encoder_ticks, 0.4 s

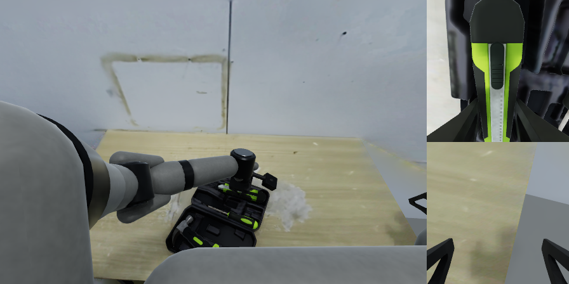R joints 39 50 53 -113 19 45 -53, 360 -536 147, 57 9 -82, 17 -99 1, 89. L joints -34 10 -71 -76 -36 41 -64, 459 -24 44, 0 0 -100, -95 30 0, 35. Torso joints 720. Base. Camera 65 59 699, 69 1 -72, 0 -100 -2
2492,2618,2656,758,2269,2562,1445,89,1664,2157,1243,1183,1638,2519,1323,35,720,0,0,2048

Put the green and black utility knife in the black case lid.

2492,2618,2656,758,2269,2562,1445,89,1668,2153,1246,1193,1636,2514,1326,0,720,0,0,2048
